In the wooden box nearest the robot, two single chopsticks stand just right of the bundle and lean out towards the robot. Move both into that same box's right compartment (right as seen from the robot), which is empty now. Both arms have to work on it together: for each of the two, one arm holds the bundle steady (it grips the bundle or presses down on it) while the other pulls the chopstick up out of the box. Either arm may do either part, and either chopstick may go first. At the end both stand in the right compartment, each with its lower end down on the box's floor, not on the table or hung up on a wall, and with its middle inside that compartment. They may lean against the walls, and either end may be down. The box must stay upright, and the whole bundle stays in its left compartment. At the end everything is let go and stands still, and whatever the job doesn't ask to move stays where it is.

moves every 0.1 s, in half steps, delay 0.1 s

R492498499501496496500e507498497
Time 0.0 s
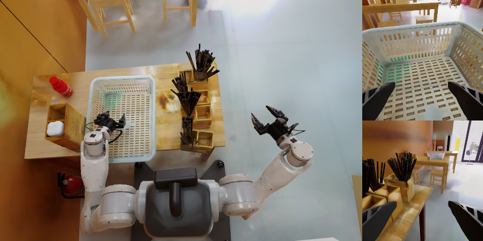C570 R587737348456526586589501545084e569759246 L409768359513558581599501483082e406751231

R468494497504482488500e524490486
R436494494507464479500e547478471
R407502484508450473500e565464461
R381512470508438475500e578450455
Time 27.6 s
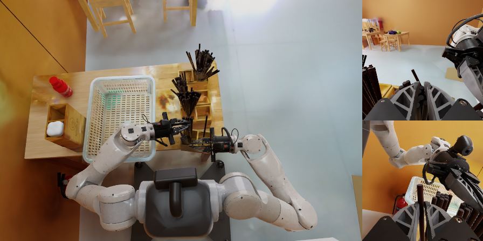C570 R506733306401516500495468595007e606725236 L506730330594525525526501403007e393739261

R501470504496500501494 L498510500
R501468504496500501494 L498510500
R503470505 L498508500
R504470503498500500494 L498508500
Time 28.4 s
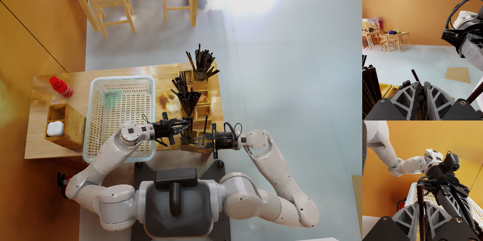C570 R507721308401514499496476597007e608724240 L506730330594525525526501403007e393739261

R503470507498500500494 L498508500
R503470507496500499494 L498510500
R503470507496500501494 L498510500
R503470507496500501494 L498508500
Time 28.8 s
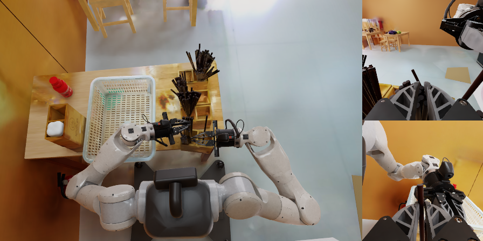C570 R508716308401513498496479598007e608723242 L506730330594525525526501403007e393739261

R505470509 L498508500
R505470509498500500494 L498510500
R505470509496500499494 L498510500
R505470509496500499494 L498508500
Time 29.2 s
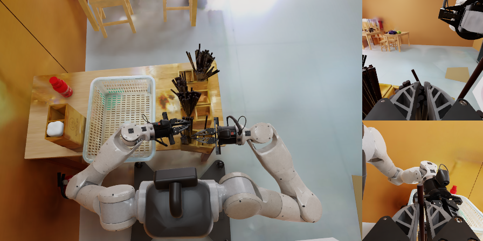C570 R508710309401513497495483598007e610721245 L506730330594525525526501403007e393739261

R504470511496500501494 L498508500
R502470510 L498510500
R504472511496502499494 L498510500
R504470511 L498510500
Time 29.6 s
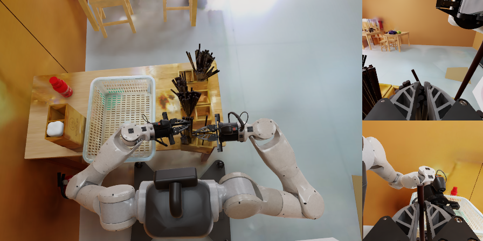C570 R509704310401512496495487599007e611719248 L506730330594525525526501403007e393739261

R504470511498502502494 L498510500
R503480507 L498508500
R501492504 L498508500
R501496504 L498510500
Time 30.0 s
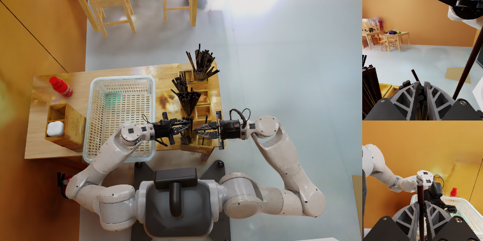C570 R509700311401511497495488599007e612718250 L506730330594525525526501403007e393739261

R499498504 L498510500
L498510500
L498508500
L498508500
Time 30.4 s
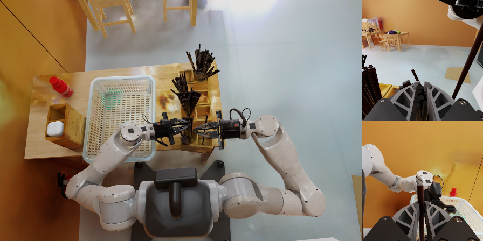C570 R510700312401511497495488599007e611718249 L506730330594525525526501403007e393739261

L498510500
L498510500
L498508500
L498508500
L498510500
L498510500
L498510500
R512498498 L498508500
R525498496 L498508500
R531498497 L498510500
R529498498502502498494 L498510500
R529504498 L498508500
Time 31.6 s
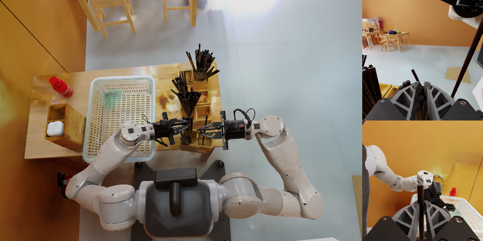C570 R515700311401512497496487599007e610721247 L506730330594525525526501403007e393739261

R529508496 L498508500
R529510496502502500494 L498510500
R527510498 L498510500
R520518499 L498510500
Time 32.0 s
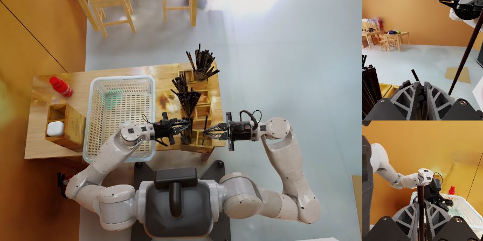C570 R520701310401512498496485599007e608723244 L506730330594525525526501403007e393739261

R514526498502502500494 L498508500
R512528498 L498508500
R510526498e497496477 L498510500
R509528497500502500494e499492478 L498510500
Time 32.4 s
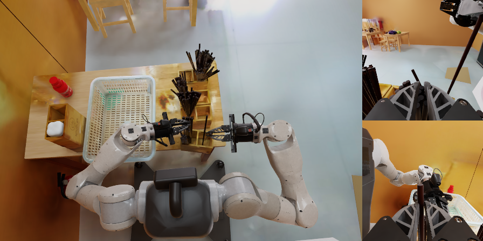C570 R523706310401512499497484599007e607725240 L506730330594525525526501403007e393739261

R507532497 L498508500
R505532497500502498494 L498508500
R503530496 L498510500
R503530496502500500494 L498510500
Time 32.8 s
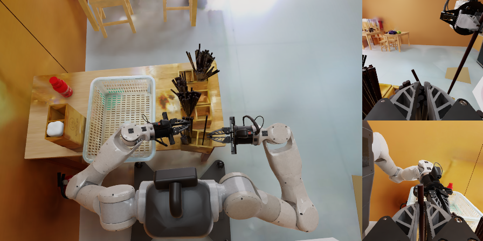C570 R524712310401513500498483599007e606724237 L506730330594525525526501403007e393739261

R502530498e502488486 L498508500
R502532498e504484486 L498508500
R500532498 L498510500
R500532498500502498494 L498510500
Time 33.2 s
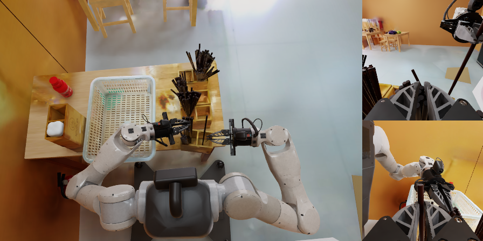C570 R524718309401513500498482598007e606723234 L506730330594525525526501403007e393739261

R500532498 L498508500
R500530498 L498508500
R500530498502502500494e503484490 L498510500
R500530498e506482489 L498510500
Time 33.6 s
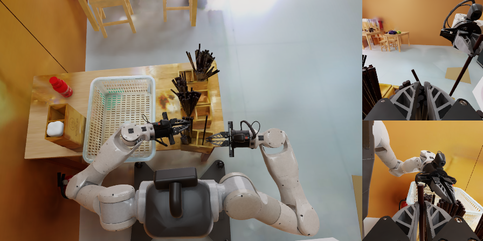C570 R524724309401513502499479598008e606723232 L506730330594525525526501403007e393739261

R501534496 L498508500
R500532498 L498508500
R500528498500500500494 L498510500
R500520498 L498510500
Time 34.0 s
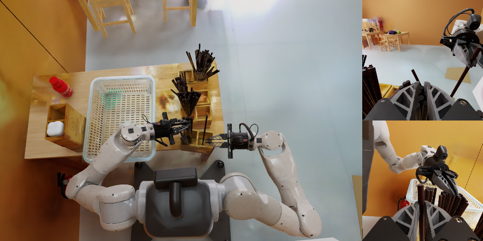C570 R524729309401513502499479598008e606721231 L506730330594525525526501403007e393739261

R500518500 L498508500
R500520500500502500494e507484497 L498510500
R500520498e507482497 L498510500
R501520496 L498508500
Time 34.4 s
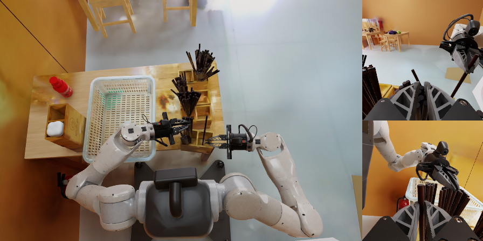C570 R524733309401513503500479598008e607720231 L506730330594525525526501403007e393739261

R500518498500500498494 L498508500
R500516498 L498510500
R500514498 L500510500
R500512500 L498508500
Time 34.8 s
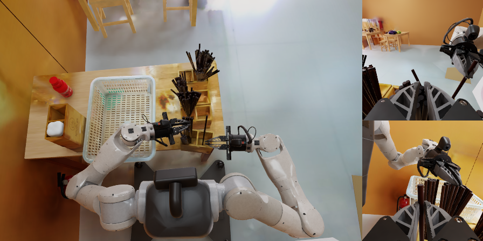C570 R524736309401513503500478598008e607720231 L506730330594525525526501403007e393739261

R500512500502500500494 L498508500
R500512498 L498510500
R500510498e504488499 L498510500
R500510500e506488501 L498508500
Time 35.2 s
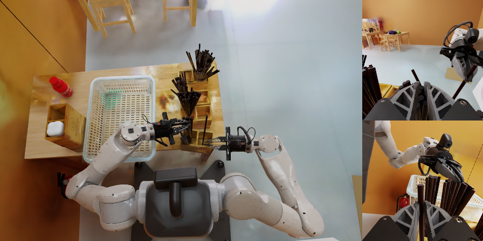C570 R524738309401513503500477597008e607719231 L506730330594525525526501403007e393739261

R500512498 L498508500
R500512498 L498510500
R500510498 L498510500
R500510500 L498508500
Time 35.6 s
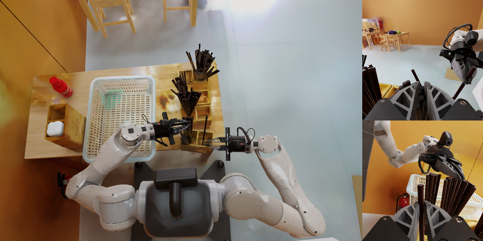C570 R524740309401513503500477597008e608718232 L506730330594525525526501403007e393739261

R500510500 L498508500
R500510500 L498510500
R500510500 L498510500
R500506500 L498508500
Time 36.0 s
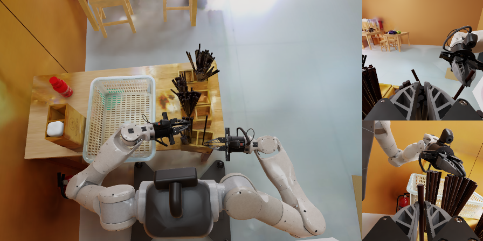C570 R524741309401513503500477597008e608718232 L506730330594525525526501403007e393739261

L498508500
L498510500
L498510500
L498508500
L498508500
L498510500
L498510500
L500508500
L500508500
L498510500
L498510500
L498508500
R500500498500502500526 L498508500
R500500498500502500526 L498510500
R500500500500500500519 L498510500
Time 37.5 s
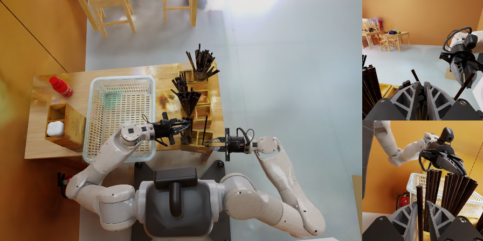C570 R524741309401513504500477597029e608718232 L506730330594525525526500403007e393739261

L498510500
L498508500
L498508500
L498510500
R510498500 L498500500
R518498499 L496492499
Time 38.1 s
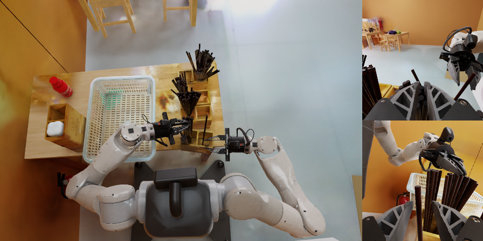C570 R524741309401513503500477597032e607718232 L506730330593525525526500403007e393739261

R522500499 L496486501
R520498499 L498480502
R518498501 L498478500
R516498500 L500478498
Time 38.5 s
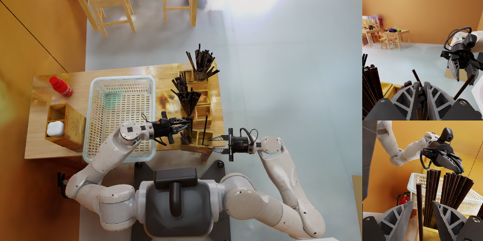C570 R528741309401513503500477597032e607718230 L505728330593526525526499404007e393739262

R512500500e506482499 L500482500
R514492498500502500519e507478497 L494478499502502498532
R519486495498500500519 L486474498502502498532
R519480493500500500510 L482474499502500500520
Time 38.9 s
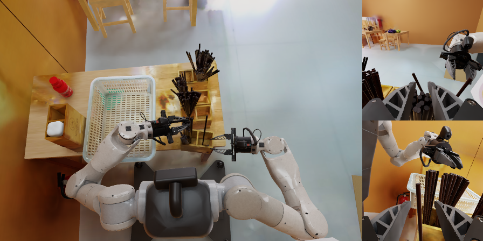C570 R531739308401513503500477597049e608716229 L503724330593526525526500403036e392738262

R519482495 L482474497
R510490498e503486496 L490482498
R504496499e506486503 L498492500
L500496498
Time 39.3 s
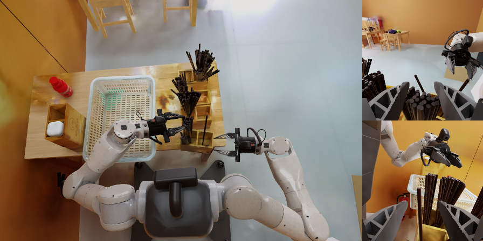C570 R534737308401513504501477597050e608715228 L501721330593526525526500403039e391737262

L500496498
L500496498
hold
hold
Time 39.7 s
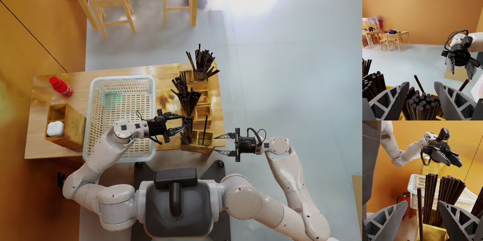C570 R534736308401513504501477597050e608714228 L501721330593526525526500403039e391736262

hold
hold
hold
hold
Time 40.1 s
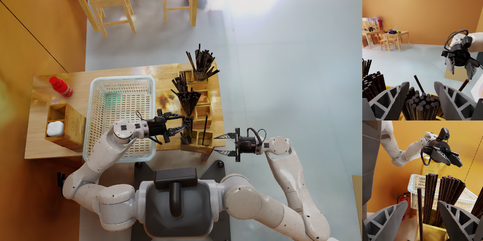C570 R534736308401513504501477597050e608714228 L501721330593526525526500403039e391736262

hold
hold
hold
hold
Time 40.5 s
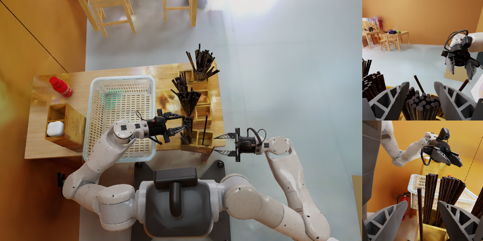C570 R534736308401513504501477597050e608714228 L501721330593526525526500403039e391736262

done
